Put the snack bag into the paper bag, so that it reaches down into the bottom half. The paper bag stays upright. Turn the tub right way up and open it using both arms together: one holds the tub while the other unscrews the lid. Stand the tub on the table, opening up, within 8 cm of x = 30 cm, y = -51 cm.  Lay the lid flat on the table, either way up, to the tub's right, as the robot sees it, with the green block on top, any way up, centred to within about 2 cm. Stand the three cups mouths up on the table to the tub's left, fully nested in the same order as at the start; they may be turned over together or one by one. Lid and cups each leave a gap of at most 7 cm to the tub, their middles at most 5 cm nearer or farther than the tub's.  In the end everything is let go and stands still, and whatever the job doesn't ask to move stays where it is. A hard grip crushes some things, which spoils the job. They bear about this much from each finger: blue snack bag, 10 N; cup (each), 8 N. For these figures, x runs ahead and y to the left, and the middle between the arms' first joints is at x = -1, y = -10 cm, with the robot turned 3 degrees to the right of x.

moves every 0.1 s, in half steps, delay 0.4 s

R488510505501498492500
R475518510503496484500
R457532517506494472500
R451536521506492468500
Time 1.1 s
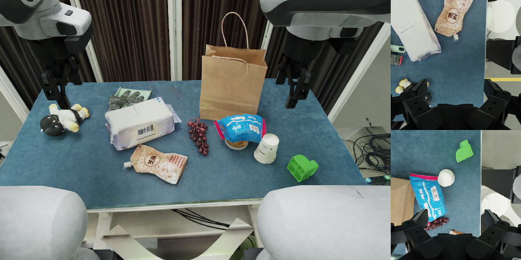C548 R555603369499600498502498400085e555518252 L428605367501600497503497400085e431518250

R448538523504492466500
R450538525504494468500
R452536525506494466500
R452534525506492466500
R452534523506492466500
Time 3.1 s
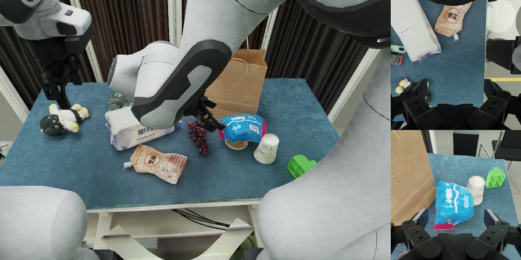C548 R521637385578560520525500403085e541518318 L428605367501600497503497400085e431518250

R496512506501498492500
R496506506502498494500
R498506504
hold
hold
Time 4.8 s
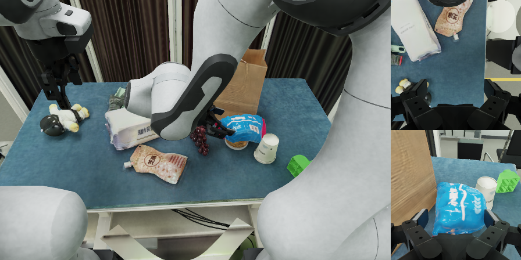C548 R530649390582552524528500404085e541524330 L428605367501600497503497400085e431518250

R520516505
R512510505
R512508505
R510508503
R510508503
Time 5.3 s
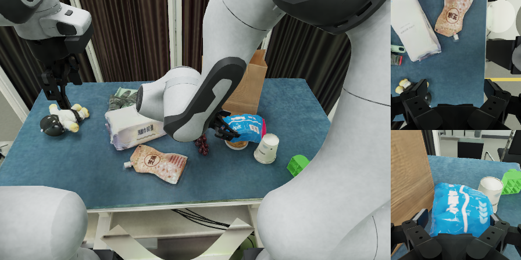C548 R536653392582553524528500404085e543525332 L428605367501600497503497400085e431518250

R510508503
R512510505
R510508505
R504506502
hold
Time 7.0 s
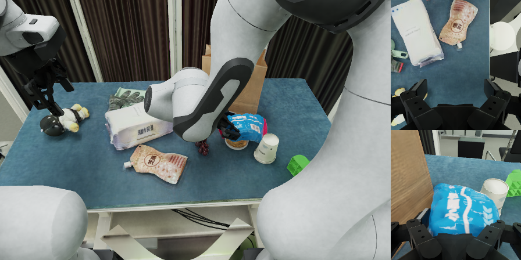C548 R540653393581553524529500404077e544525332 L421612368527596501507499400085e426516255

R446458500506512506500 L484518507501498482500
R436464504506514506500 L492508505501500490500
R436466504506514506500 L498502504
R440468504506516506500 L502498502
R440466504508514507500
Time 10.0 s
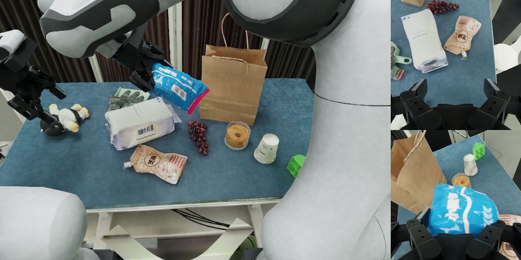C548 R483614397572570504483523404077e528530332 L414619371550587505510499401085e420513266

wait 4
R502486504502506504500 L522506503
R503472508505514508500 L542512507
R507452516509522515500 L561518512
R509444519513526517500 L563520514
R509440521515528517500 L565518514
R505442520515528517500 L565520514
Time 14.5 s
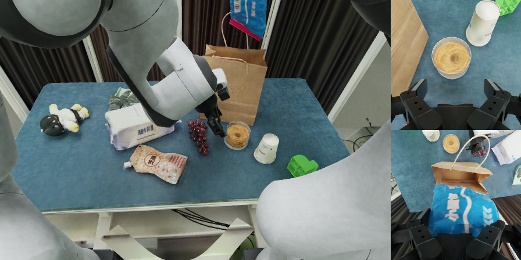C548 R537564430502599514401500514077e552512302 L525655391550587504510499400085e456522318

L516508503
L516508505
L514510505
L510508503
L506504500
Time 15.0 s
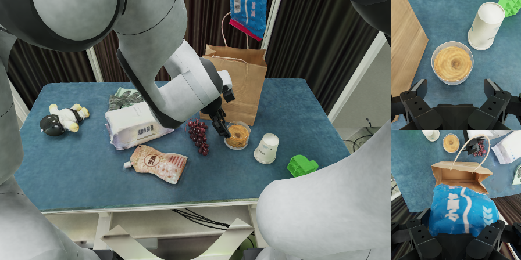C548 R537565430502599514401500514077e552512302 L529657392550587504510499400085e458524320

hold
hold
hold
hold
hold
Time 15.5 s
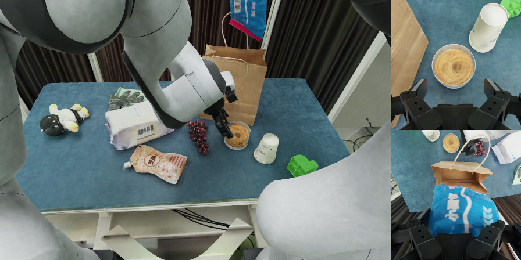C548 R537565430502599514401500514077e552512302 L531658393550587504510499401085e460525321

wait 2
R496520502 L504514502
R494542504 L508528503
R494564504 L512536505
R496566504 L512534507
R498564502 L516524507
R498564500 L518520505
R500566500 L522514503
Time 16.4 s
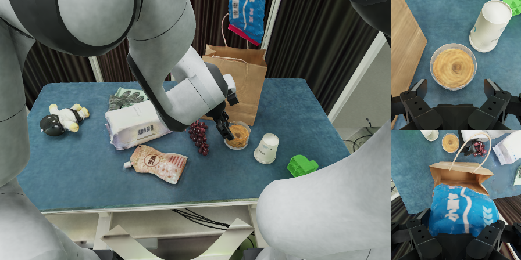C548 R537570430502599514401500514077e552512303 L532662393549587504510499401085e462527323

R500566500 L520510503
R498564502 L520506503
R498564502 L518502503
R500566502 L518502503
R500566500 L518502501
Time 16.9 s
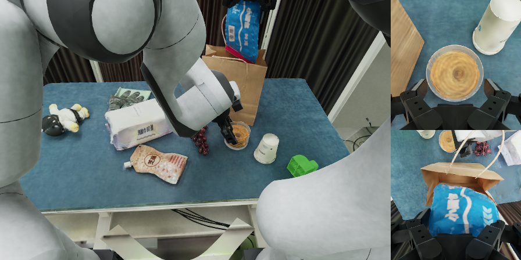C548 R536588430502599514401500514077e552512304 L536668394549587504510499401085e465532327

R500564500 L510502501
R500564500500498500500
R500566502498498500500
R500566502
R500564502496500500500
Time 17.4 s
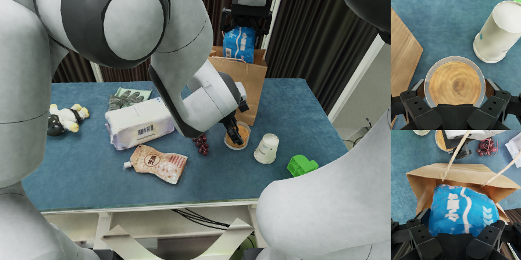C548 R536605430502599514401500514077e552513307 L541668395550587505510499401085e468534328

R500560500496500500500
R500536502
R500530502498502500500
R500530500
R500538500496500500500
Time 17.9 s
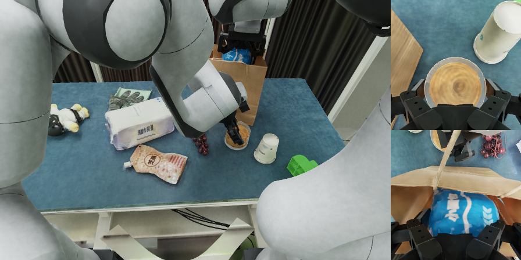C548 R536623430501599511401500513077e553515314 L541668395549587505510499401085e468534328

R502530502
R502518500
R500512502
R498518500498500500500
R500518502
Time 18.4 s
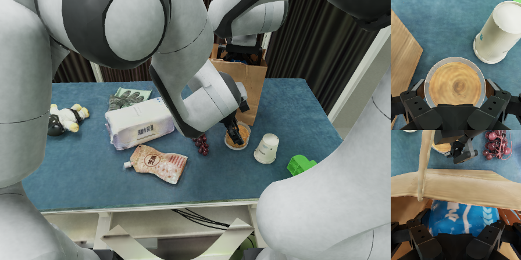C548 R536632430501600508401500514077e554518320 L541668395549587504510499401085e468534328

R502514502
R502512502
R500512500
R500508500
Re488502501
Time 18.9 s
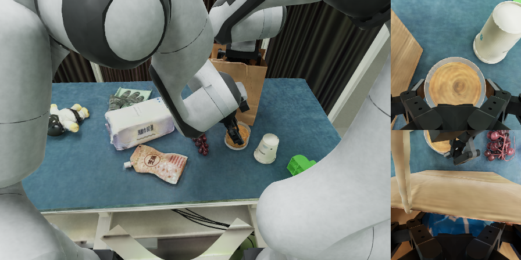C548 R536636430501600508401500514077e554519322 L541668395549587504510499401085e468534328

Re488500501
R496498500
hold
hold
hold
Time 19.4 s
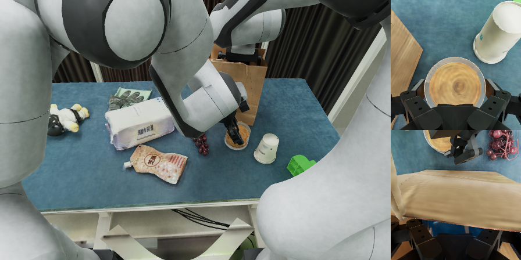C548 R536638430502600508401500514077e554519323 L541668395549587504510499401085e468534328

hold
hold
hold
hold
hold
R500500500498500500509 L500500500500500500485
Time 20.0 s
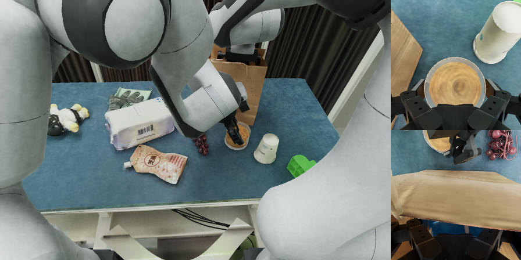C548 R536638430501600508401500514077e553519323 L541668395549587504510499401085e468534328

R500500500498500500509 L500500500500500500485
R500500502500500500506 L500500500500500500488
L500500500500500500489
R500478500 L499480492500500496489
R502452500 L497460484501500492490
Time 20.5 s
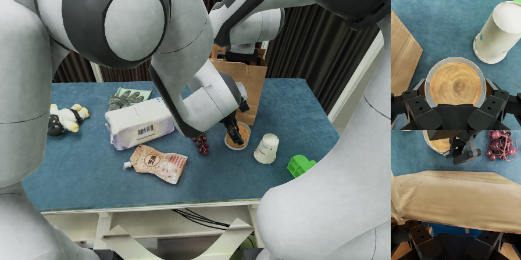C548 R536638430501600507401500514082e553519323 L541668395549587504510499401082e467534328

R500408498 L492434465503500478490
R500388498502500500500 L489426451504500466490
R498400498 L491442459504500468490
R500424496 L497458478504500474490
R500440498 L507468488503500478490
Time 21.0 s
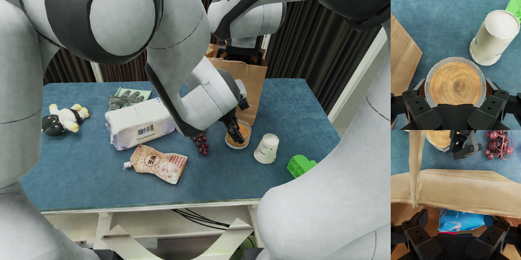C548 R536631431501600508401500514085e553518320 L541663392553584505510499401082e465531325

R500456500 L505478490503500484490
R505448492504498504500 L501474492503500482490
R507444488505494508500 L507468492501500478490
R511432485507494510500 L505466492502500474490
R516450473509490521500 L507462492504500470490
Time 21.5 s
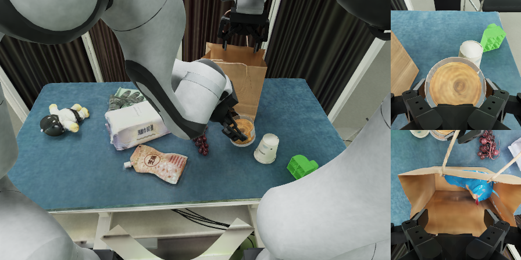C548 R536609431501600509401500514085e552514310 L540650385572569507510499400082e455522319

R518476465514486529500 L512456493504500464490
R529496460516484533500 L510454495504500464490
R525500462516484531500 L508456495504500464490
R516500465516484533500 L510454495504500464490
R520504467516484531500 L509456493504500464490
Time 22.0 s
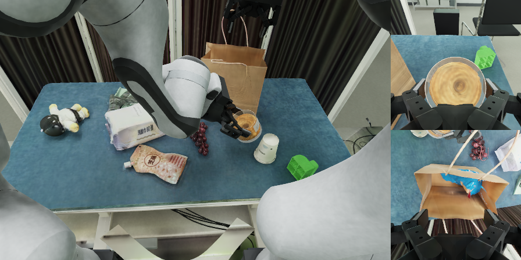C548 R538595427488598515401487507085e553512300 L542642383586551507509498400082e451520317

R520504463516484531500 L508456495504500464490
R516502465514484533500e526500474 L510456497504500462490
R516500465516484533500e527502482 L510458497504500462490
R520502465516484533500 L510458497504498464490
R518502465516484531500 L510456497504498464490
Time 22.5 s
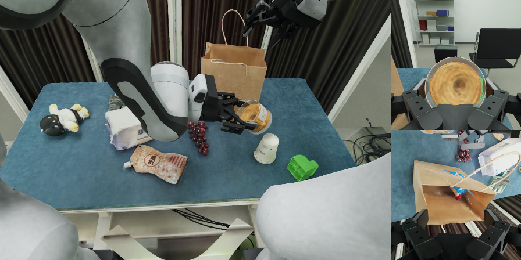C548 R545595418458587525409459489085e556511288 L544629380598520507507498400082e448520318

R518502467516482531500 L510454495504500464490
R520506469514484531500 L508466497504500472490
R520510469514484533500 L506476502503498480490
R520510469516482533500 L506486502501498490490
R518510469516482533500 L504494502
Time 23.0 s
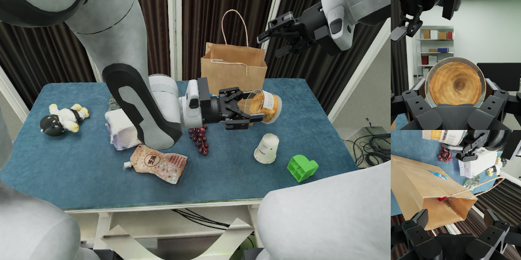C548 R550595409431567528428438469085e561511285 L547617378599487507506499400082e448523324

R518512471514484531500 L500502504
R518514473514484531500 L500500506
R516514473516484531500 L502500504
R518516473516482533500
R516520473514482533500
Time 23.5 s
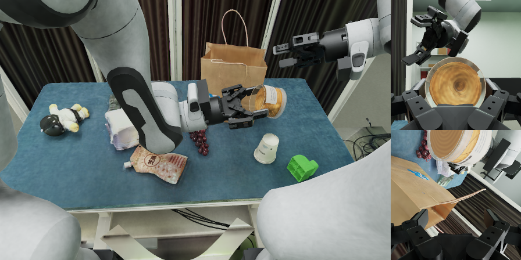C548 R555598400411539523455426450085e565512294 L548613378597475506506499400082e448525328

R518522475514482531500
R516524477514484531500
R513522479514484529500
R509516489509490519500
R507512490507490514500
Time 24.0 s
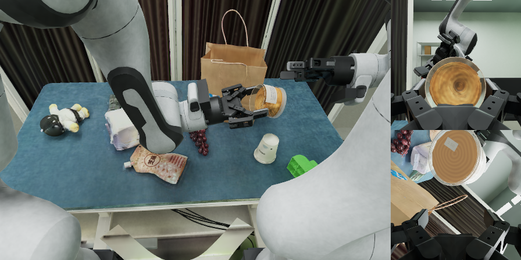C548 R559603392401509512485425435085e569518316 L548613378596475507507499400082e448525328

R505504486507492514500
R509512487507492516500
R507518490505492514500
R503506492503492508500
R504504494504494506500
